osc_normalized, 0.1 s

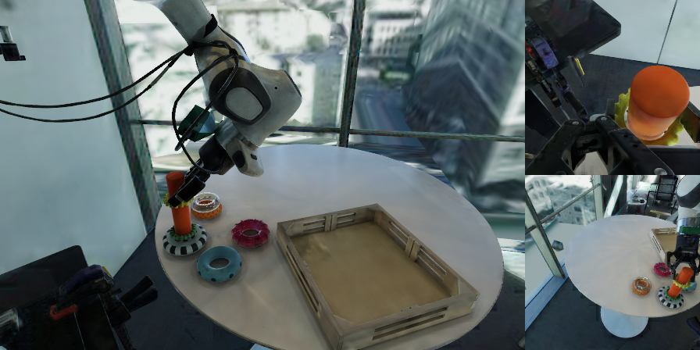R 406 135 145, -58 45 -68, 63 78 -2, 63. Camera 206 -425 495, 55 69 -48, 78 -63 -1

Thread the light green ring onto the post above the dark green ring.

[-0.001, -0.001, -0.045, 0.000, 0.000, 0.000, -0.19]
